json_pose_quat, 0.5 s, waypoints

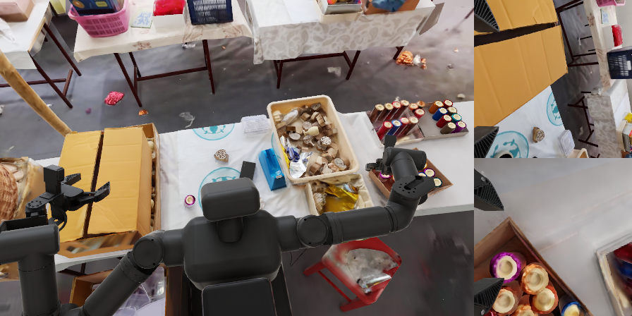R 352 -738 66, 27 -27 -93, -34 -92 16, 85. L 270 439 424, 75 -29 -59, -38 -93 -2, 108. Camera -193 -15 1288, 49 -3 -87, -10 -99 -2
{"right": {"position": [0.352, -0.738, 0.066], "rotation": [0.111, 0.968, -0.159, 0.159], "gripper": 0.085}, "left": {"position": [0.270, 0.439, 0.424], "rotation": [0.079, 0.875, -0.176, 0.444], "gripper": 0.108}}

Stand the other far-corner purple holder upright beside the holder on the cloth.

{"right": {"position": [0.347, -0.763, 0.074], "rotation": [0.110, 0.866, -0.444, 0.204], "gripper": 0.086}}
